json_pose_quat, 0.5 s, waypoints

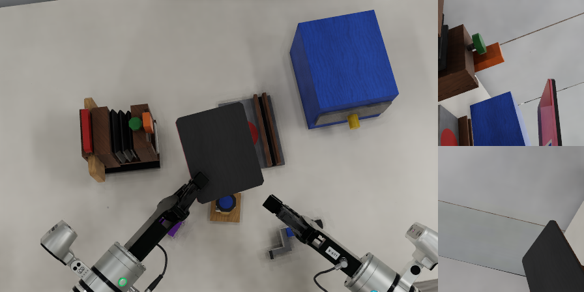R 270 -70 174, 73 68 -1, 18 -21 -96, 20. L 320 32 164, 65 -76 -6, -24 -28 93, 7. Camera 168 24 921, 26 -4 -97, -14 -99 0
{"right": {"position": [0.270, -0.070, 0.174], "rotation": [0.600, -0.685, 0.187, -0.368], "gripper": 0.020}, "left": {"position": [0.320, 0.032, 0.164], "rotation": [0.587, 0.718, 0.124, 0.353], "gripper": 0.007}}

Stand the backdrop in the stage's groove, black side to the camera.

{"right": {"position": [0.272, -0.072, 0.185], "rotation": [0.540, -0.743, 0.004, -0.395], "gripper": 0.028}, "left": {"position": [0.321, 0.034, 0.168], "rotation": [0.525, 0.767, -0.057, 0.364], "gripper": 0.000}}
